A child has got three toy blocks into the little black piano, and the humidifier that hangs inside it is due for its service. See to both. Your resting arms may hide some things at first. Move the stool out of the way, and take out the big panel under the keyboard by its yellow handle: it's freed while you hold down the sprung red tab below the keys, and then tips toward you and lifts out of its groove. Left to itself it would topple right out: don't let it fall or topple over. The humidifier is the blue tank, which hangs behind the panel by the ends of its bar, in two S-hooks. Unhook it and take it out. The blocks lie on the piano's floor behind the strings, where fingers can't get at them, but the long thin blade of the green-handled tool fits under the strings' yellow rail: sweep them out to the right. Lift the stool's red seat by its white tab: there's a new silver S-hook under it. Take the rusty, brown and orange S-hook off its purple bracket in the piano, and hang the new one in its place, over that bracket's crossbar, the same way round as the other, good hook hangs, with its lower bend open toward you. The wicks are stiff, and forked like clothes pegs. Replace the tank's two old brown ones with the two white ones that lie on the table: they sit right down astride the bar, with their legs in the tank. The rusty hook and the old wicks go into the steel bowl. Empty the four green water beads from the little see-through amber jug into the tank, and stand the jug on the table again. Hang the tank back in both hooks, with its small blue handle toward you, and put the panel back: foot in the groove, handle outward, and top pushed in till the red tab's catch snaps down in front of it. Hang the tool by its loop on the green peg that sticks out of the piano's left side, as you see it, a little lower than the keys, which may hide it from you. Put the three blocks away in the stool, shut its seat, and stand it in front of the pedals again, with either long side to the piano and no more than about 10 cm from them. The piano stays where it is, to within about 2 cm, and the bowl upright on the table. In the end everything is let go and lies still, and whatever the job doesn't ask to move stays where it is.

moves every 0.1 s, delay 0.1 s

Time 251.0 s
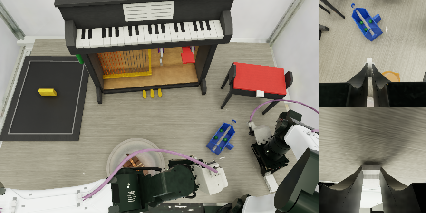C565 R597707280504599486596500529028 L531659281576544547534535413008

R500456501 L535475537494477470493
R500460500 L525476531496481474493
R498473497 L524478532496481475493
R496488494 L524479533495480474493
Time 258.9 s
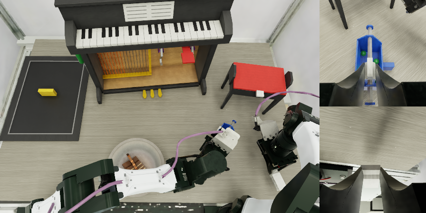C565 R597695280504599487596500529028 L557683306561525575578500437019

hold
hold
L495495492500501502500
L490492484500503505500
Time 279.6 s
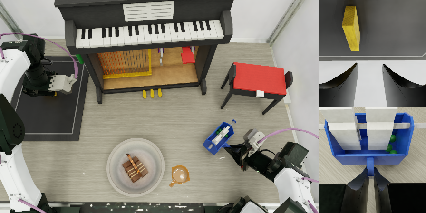C565 R559693301434536566571502570010 L385691352481598501500501400040

R504492506503500498491
R503493504
R501496502
R500498501
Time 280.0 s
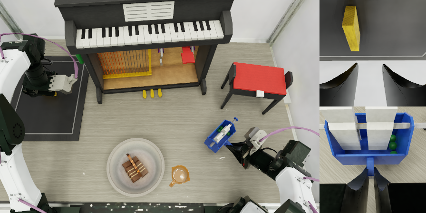C565 R560691302435535567571499570010 L385691352481598501500501400040

hold
hold
hold
R505497511501508499491
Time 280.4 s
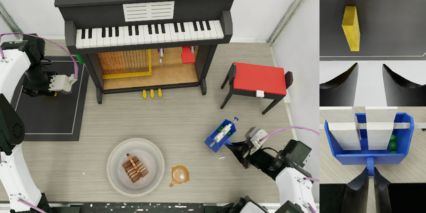C565 R560691302435535567572499570010 L385691352481598501500501400040

R510494522501516498491
R504490534503523498491
R497488541504528500491
R499491536503525502491
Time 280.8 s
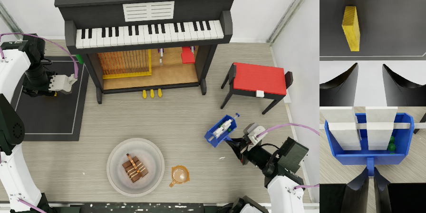C565 R559689307442536573577496564010 L385691352481598501500501400040

R498488539504526504491
R498487542505528504491
R488488544506527503491
R491491537506524502491
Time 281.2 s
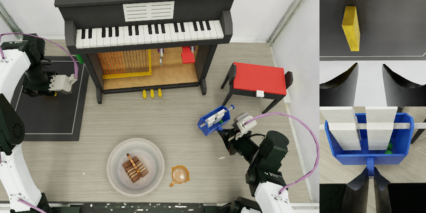C565 R552688316451536580585499552010 L385691352481598501500501400040

R496490539506526501491
R497488542507527501491
R490486546508525501491
R492479544510522501491
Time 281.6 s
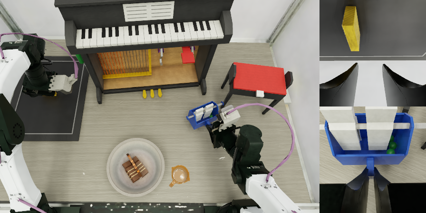C565 R543692322461541583591502542010 L385691352481598501500501400040

R494475549512523500491
R492475551511523500491
R486481552509523499491
R489484543508520500491
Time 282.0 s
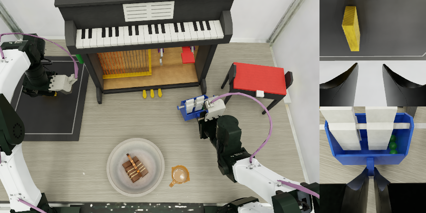C565 R536693331472544585595501531010 L385691352481598501500501400040

R491483543509519500491
R491481544510518500491
R484481549510517500491
R486482541509514501491
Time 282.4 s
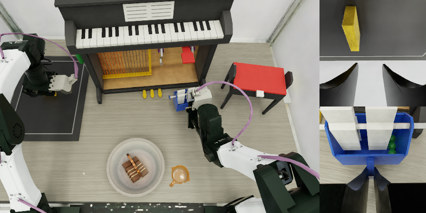C565 R529694341481545587597499522010 L385691352481598501500501400040

R487484540508511500491
R491487539507509499491
R490488541507507498491
R489489537507506498491
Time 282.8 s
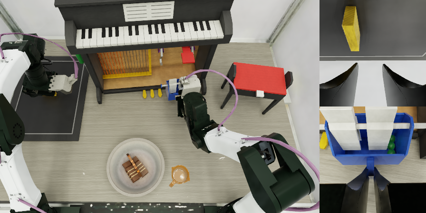C565 R521692351484544589598498519010 L385691352481598501500501400040

R494489527507505498491
R501487525507507499491
R505486524508508500491
R508485525509508500491
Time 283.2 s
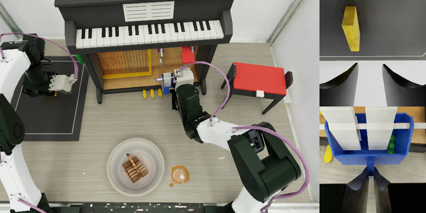C565 R517693357483544588598498519010 L385691352481598501500501400040

R509485524509508500491
R510484523509509500491
R510482524509509501491
R511482524509509501491
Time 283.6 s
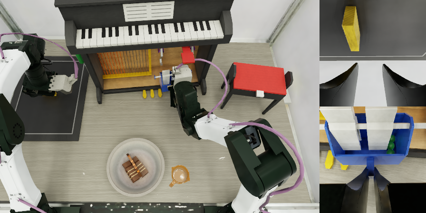C565 R516692360484543589598498519010 L385691352481598501500501400040

R513483524509509501491
R514486521508509501491
R514487518508509500491
R513487515508509500491
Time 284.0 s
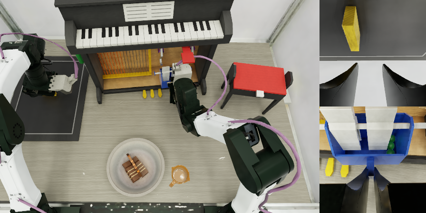C565 R516691363484542590598499518010 L385691352481598501500501400040

R512486514508508500491
R512486514508508500491
R511486514508508501491
R510486514508507501491
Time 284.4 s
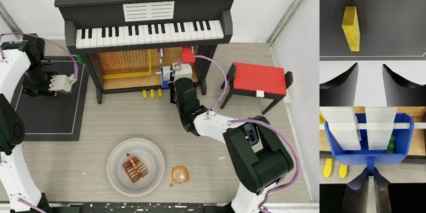C565 R516692363486541590599498516010 L385691352481598501500501400040

R508486512507506501491
R505487509506504501491
R501490505504502501491
R499495502
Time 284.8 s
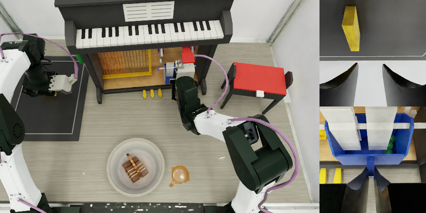C565 R519689366491537593599497510010 L385691352481598501500501400040

hold
R498501499
R498501499
R498501499
R498501499
R499501499
R499502498
R499502498
R499502498
R499502498
R499502502
R498502507
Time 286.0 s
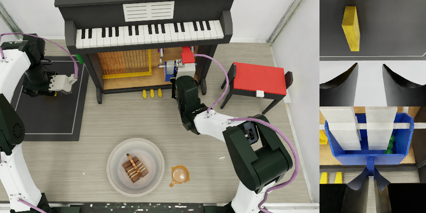C565 R519688367491535593599498510010 L385691352481598501500501400040

R498502511
R499503514
R502506513
R503508513
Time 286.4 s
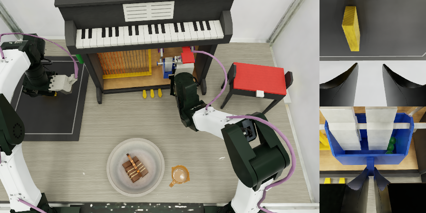C565 R517686370490534594599499511010 L385691352481598501500501400040

R503507513499500499491
R502506513
R502506509
R502504505
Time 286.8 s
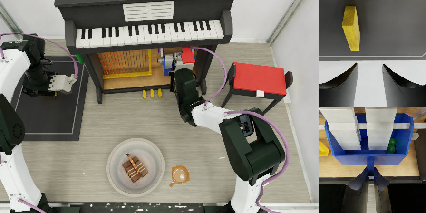C565 R517687374491534594599499510010 L385691352481598501500501400040

R502504502
R502504501
R502506503
R502509505
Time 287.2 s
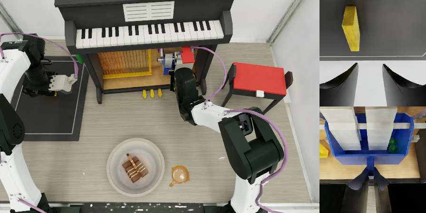C565 R517687375490534594599500510010 L385691352481598501500501400040

R502512507
R502512507
R502510508
R501507508
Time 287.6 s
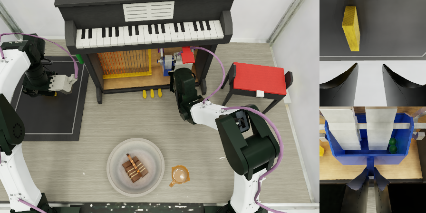C565 R518692376491536593599498511010 L385691352481598501500501400040

R500502507
R500502506
R500502506503500500491
R500501506503500500491
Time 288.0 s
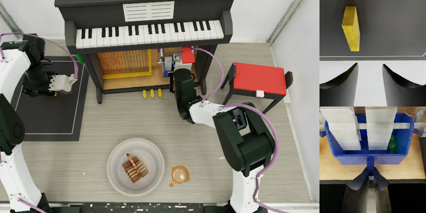C565 R518694376491537592599498511010 L385691352481598501500501400040

R500503505503500500491
R501503505503500501491
R501502504503500501491
R501502503
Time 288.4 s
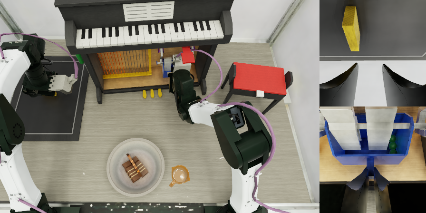C565 R517696377491536593599498511010 L385691352481598501500501400040

R502502502
R502502502
R502502501
R502502501
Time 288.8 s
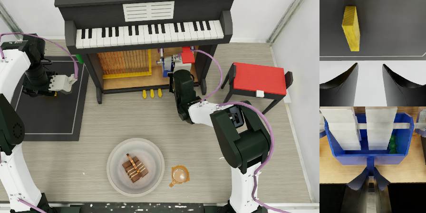C565 R517696378491535593599499511010 L385691352481598501500501400040

R501502500
R501502499
R501502499
R501502499
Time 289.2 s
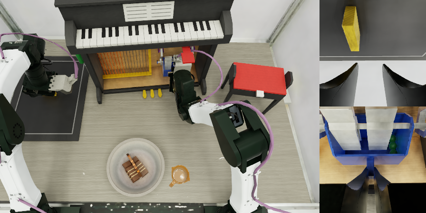C565 R517696378490534593599499511010 L385691352481598501500501400040

R501502499
R501502499
R500502498
R500502498
R500502498500500499521 L502503507
R500502499500500499521 L503507513
R500502498499500499519 L504512517500501499500
R501506497 L506516519
R502508496497500499500 L505517514
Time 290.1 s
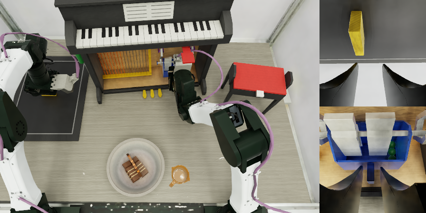C565 R517694379490532594599499511030 L385694354481598500500500400040

R502508496497500499500 L504516512
R502504486497500499500 L503517511
R503500477497500499500 L503518512503500500500
R505493466 L503520509
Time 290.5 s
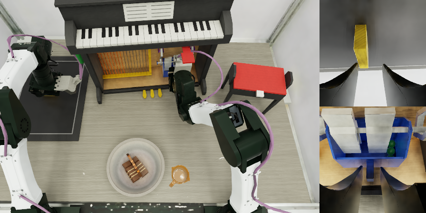C565 R518697377490534593599498511030 L386698356481598500499499400040

R506475463 L503523506
R507461462505498502500 L502518504
R510460462507496503500 L501512504
R514463466508496503500 L501507504
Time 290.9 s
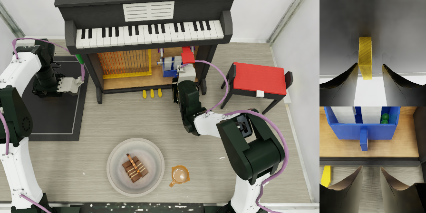C565 R522696365491538592599497512030 L386703357481598500498500400040

R514463469509494504500 L501505503
R515462471510493504500 L501505502
R517460471510492504500 L501505501
R518460470511491504500 L501505501
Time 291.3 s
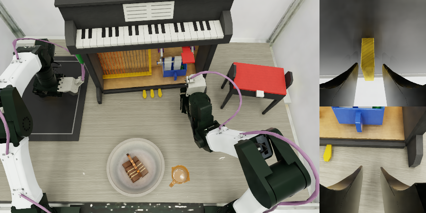C565 R528690353487535593599497515030 L386703358481598501499501400040

R516461470511490504500 L501504500
R516464468510490503500 L502503500
R515466468509490503500 L501501500
R515468466508490502500 L501500500
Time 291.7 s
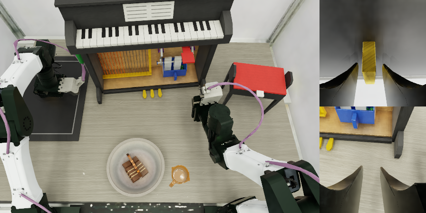C565 R535681343480527594598499521030 L387704358481598501499501400040

R515473464507489502500
R515479462504489501500
R515483461503488500500
R513486460502488500500
